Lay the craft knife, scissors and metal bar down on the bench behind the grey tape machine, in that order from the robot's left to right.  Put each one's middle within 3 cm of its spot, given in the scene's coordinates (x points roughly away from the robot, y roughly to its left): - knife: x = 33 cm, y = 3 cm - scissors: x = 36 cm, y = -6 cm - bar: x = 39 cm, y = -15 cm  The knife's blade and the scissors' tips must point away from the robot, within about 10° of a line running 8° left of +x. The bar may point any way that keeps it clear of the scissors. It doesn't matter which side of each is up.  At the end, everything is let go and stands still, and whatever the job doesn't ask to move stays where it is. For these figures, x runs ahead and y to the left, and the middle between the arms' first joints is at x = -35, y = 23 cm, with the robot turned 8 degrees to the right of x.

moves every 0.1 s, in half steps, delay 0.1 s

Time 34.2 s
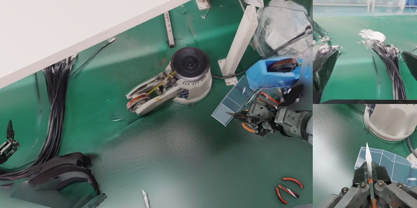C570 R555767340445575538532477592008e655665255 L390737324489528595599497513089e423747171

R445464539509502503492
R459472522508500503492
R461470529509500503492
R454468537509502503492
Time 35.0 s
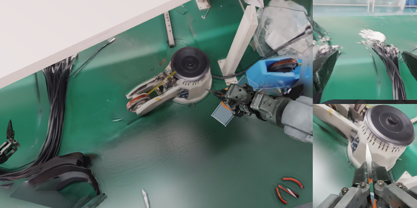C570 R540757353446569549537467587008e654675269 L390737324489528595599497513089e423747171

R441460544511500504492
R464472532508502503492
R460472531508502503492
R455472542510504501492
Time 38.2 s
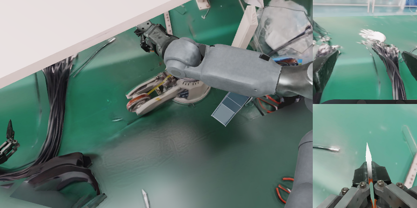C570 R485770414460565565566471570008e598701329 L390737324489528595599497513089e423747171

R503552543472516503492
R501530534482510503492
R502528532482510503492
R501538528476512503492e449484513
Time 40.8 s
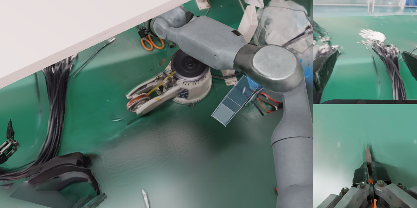C570 R486793427468585542579500561008e571694335 L390737324489528595599497513089e423747171

R499500502500500500518
R500500500500500500516
R498500499500500500507
hold
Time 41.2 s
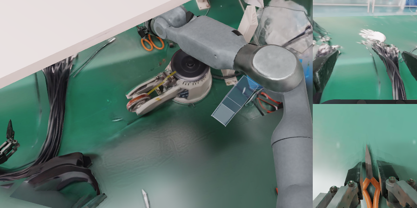C570 R486793427468585542579500561024e571694335 L390737324489528595599497513089e423747171

hold
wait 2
R499482496
R498464493
R485458474502500501500
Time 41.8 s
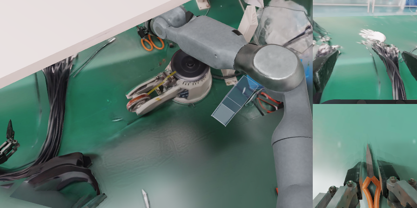C570 R486792426468585542580500561024e572693335 L390737324489528595599497513089e423747171

R476464456504502499500
R458472423e516466501
R449474405502498501500e510464501
R449476395503498497500
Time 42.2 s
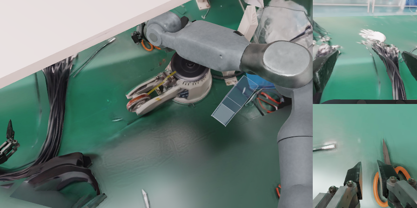C570 R480785416469584544581499559024e575689335 L390737324489528595599497513089e423747171

R444480382501500496500
R438478376499500497500
R434476375497500497500
R440476377494500494500
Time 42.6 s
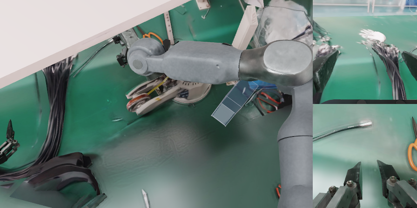C570 R471781394473585546583496556024e573685335 L390737324489528595599497513089e423747171

R440476377494500494500
R448474377493502496500
R454478373491504495500
R468480374489504494500e457514496
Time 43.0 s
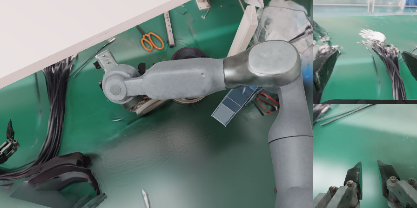C570 R462777369480589542584494553024e564684335 L390737324489528595599497513089e423747171

R476484370489504494500e461520496
R493494367487508496500
R507500365486508498500
R524506371488508498500
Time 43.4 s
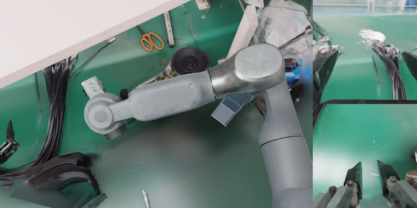C570 R460775344486593535588495548024e557686334 L390737324489528595599497513089e423747171

R536512373488508498500
R546518374488508498500
R553522378488508498500
R555526383490508499500
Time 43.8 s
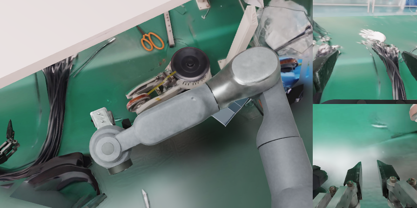C570 R468777320490595529591497540024e556690334 L390737324489528595599497513089e423747171

R559528391490508499500
R559528399490506499500
R555528409492506499500e492506497
R551526422494508498500e488500498
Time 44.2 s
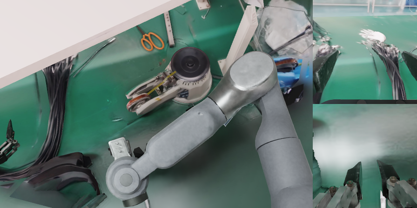C570 R481783296492597522595500532024e555695334 L390737324489528595599497513089e423747171

R545522433494506498500
R538520441494504498500
R537520447496504499500
R530516455496502501500
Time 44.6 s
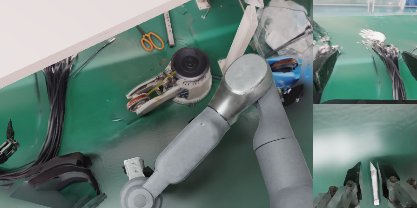C570 R488787285494598520596500527024e553696333 L390737324489528595599497513089e423747171

R526514460496502499500
R514508477e492496499
R506504489e494492500
hold
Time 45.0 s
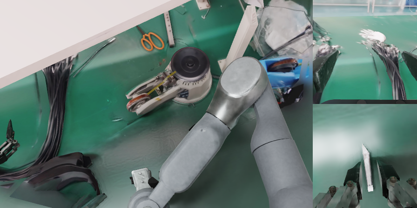C570 R492789280495598518596500526024e552698332 L390737324489528595599497513089e423747171

hold
hold
R497504501
R495510503
R497510503
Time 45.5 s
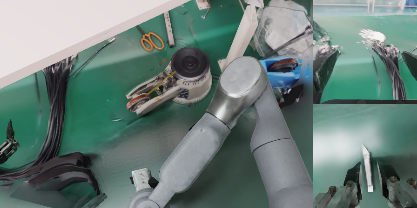C570 R491790280495598519596500527024e552698332 L390737324489528595599497513089e423747171

R497512503500498500500
R495514503
R497512503
R499512502
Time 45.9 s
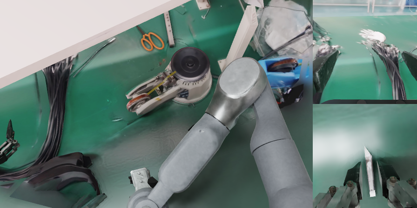C570 R491792281494598519596500527024e552698332 L390737324489528595599497513089e423747171

R500514500
R501514498
R501512498
R500512500
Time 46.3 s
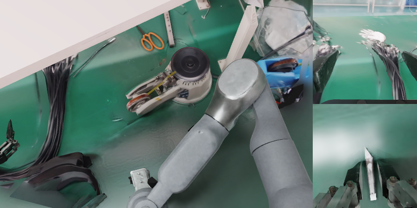C570 R490794281494598519596500527024e552699332 L390737324489528595599497513089e423747171

R500512500
R500512500
R500500500
hold
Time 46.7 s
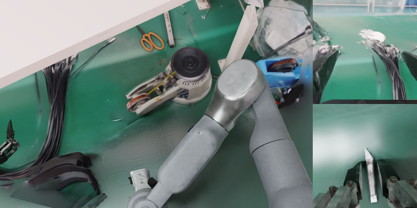C570 R490795281494598519596500528024e552700332 L390737324489528595599497513089e423747171

R500500500
hold
R500500500500500500475
R500500500500500500475
R500500500500500500483
R500500500500500500491
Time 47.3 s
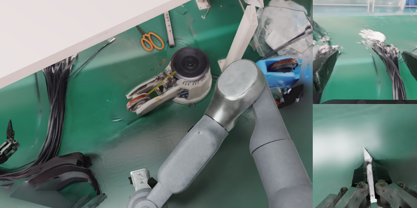C570 R490795281494598519596500528009e552700332 L390737324489528595599497513089e423747171

R500500500500500500491
R500500500500500500491
R498480506
R495462509502498501491
R475454536506496506491
R464458558508492507491
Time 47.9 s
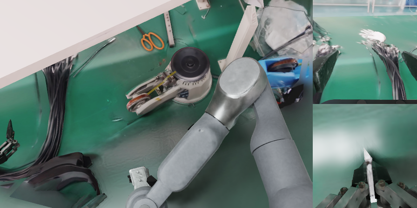C570 R489790283493598520596501530009e553697333 L390737324489528595599497513089e423747171

R451462585510492508491
R442466599512492508491
R436468611511494506491
R435470615511492506491
